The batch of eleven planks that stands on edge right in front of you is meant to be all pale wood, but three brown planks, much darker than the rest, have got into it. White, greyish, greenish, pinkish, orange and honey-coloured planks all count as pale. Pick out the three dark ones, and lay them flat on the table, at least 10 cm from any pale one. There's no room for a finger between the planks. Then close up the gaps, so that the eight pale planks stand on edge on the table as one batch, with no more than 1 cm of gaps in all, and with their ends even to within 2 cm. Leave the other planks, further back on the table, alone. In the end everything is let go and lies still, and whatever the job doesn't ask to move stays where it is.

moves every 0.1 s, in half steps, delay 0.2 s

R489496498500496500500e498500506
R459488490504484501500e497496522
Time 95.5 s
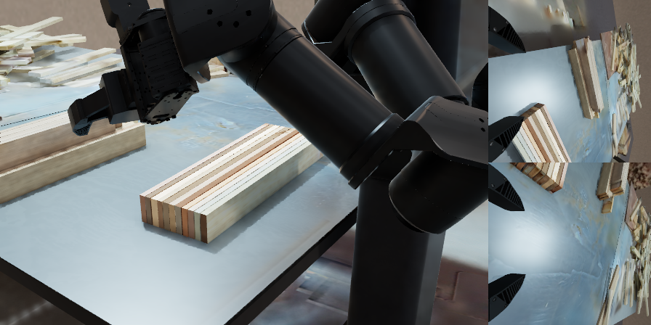C523 R560601628424561523528498596094e634587542 L448567433456558568585503553095e547559370

R420478476508468498500e497492546
R390472457512456496500e492484567
R376472438514444493500e491476580
R378480420517436489500e489468591
R393492408517434485500e487458594
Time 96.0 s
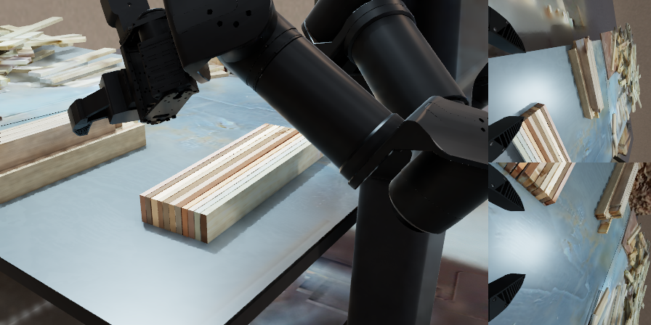C523 R542597622422562507502491600094e633585551 L448567433456558568585503553095e547559370

R419510402517434478500e488448595
R452528405517434470500e490438592
R485544416515440467500e491432583
R514552435513448465500e496428572
R538556453513454465500e498430561
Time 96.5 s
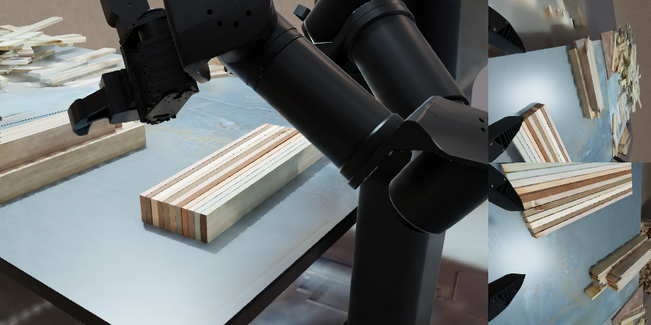C523 R522599596445579473439484578094e631570575 L448567433456558568585503553095e547559370

R552552472510464466500e502434549
R555544486508474469500e502444537
R548532496505482477500e502458525
R532520499502490487500e503474514
R513508502502496494500e501490506
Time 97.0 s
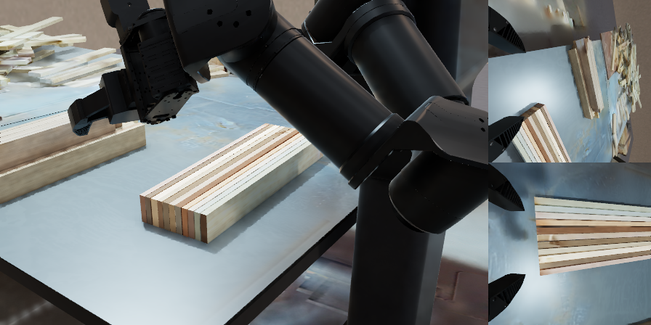C523 R532610589475592468417497556094e631556587 L448567433456558568585503553095e547559370

hold
hold
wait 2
L499500502e497498498
L495500511500504500500e487496494
L490502522498510499500e472490489
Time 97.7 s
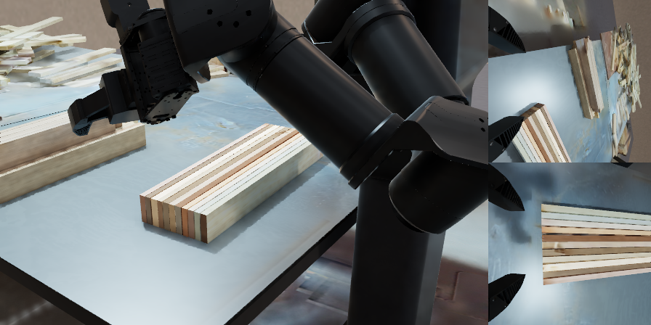C523 R535612589480593468416500554094e631554589 L447567434456558568585503553095e545558370

L487504535498516499500e457484486
L485506545497520498500e444478483
L484510554495524497500e433470482
L485512564493528496500e422464485
L487520568493530493500e412460488
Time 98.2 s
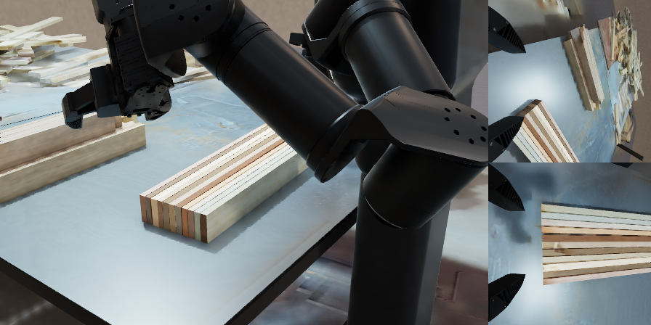C523 R535612589480593469416500554094e631554589 L444567442465560572591503541095e536555367

L490526574490532493500e406454494
L493536577488532492500e401448502
L499542578485534490500e394442512
L501552575480534490500e392438523
L505558573479534491500e393436535
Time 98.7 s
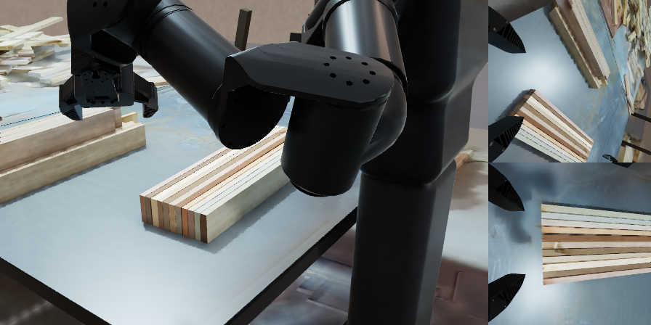C523 R535612589480593469416500554094e631554589 L442573460489567573599501514095e513543366

L509566563477532492500e398434546
L510572554472530491500e401432557
L509576544471530493500e406434568
L509578534470528495500e415436579
L506580523468526498500e423440586
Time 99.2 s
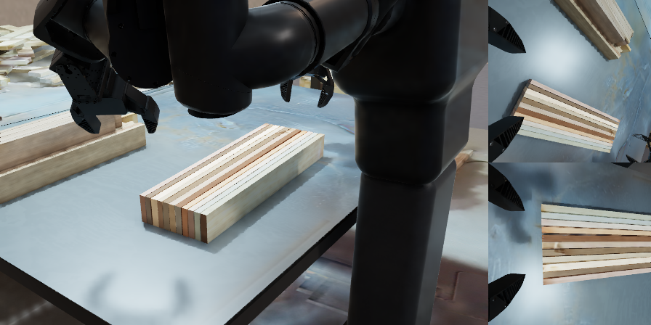C523 R535612589480593469416500554094e631554589 L443588477514581557599494485095e486526377

L498574511467526503500e434438591
L493566503467524503500e445444595
L489560495468522505500e453450598
L484554492470520506500e464456596
L479548489471520508500e472462594
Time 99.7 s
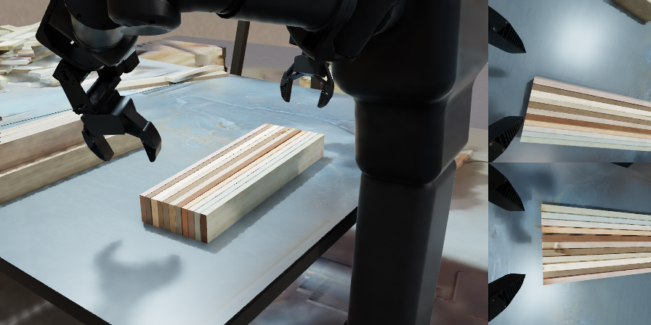C523 R535612589480593469416500554094e631554589 L444606482524593528593487464095e469511400

L474538488475518510500e480468590
L473530487476516511500e488472581
L472522489479514510500e492478571
L473516490483512508500e496484562
L478512490486510507500e499488549
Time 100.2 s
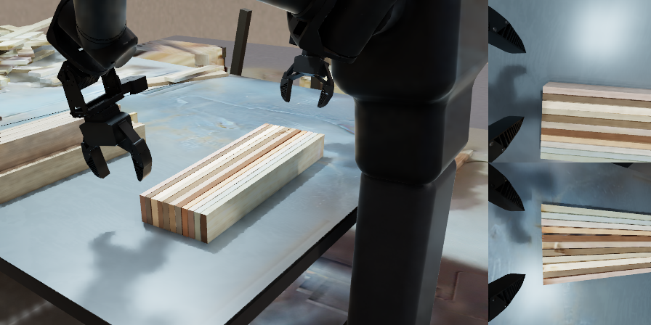C523 R535612589480593469416500554094e631554589 L438615480518598502587485452095e463502422

L483508494490506505500e500492536
L491506496493504503500e500496522
L495504497e500498507
hold
hold
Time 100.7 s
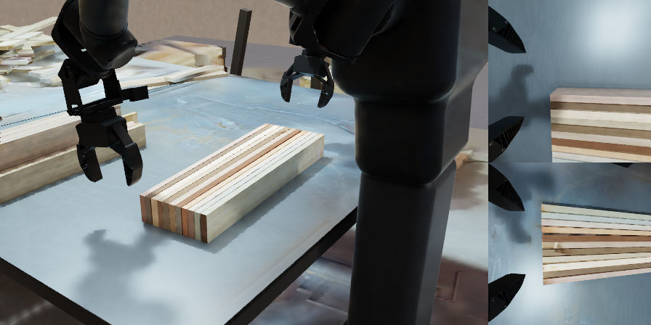C523 R535612589480593469416500554094e631554589 L434617479513599492584484448095e462499432

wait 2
R497502501500500500460 L502510501
R496502502500500500460 L502520504
R495502504500500500460 L503526507
R495502504500500500460 L502526508
R495502504499500502477 L502524508
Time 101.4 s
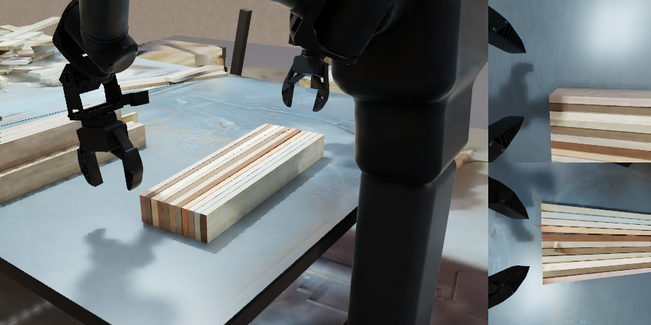C523 R534612589480593469416500554059e630554589 L434621479513599491584484448095e462501434

R495502504499500502487 L502524508502498501500
R495502504 L503524509
R493502503e493492507 L505526508
R493504503e493490507 L505526508
R496502507 L505524508
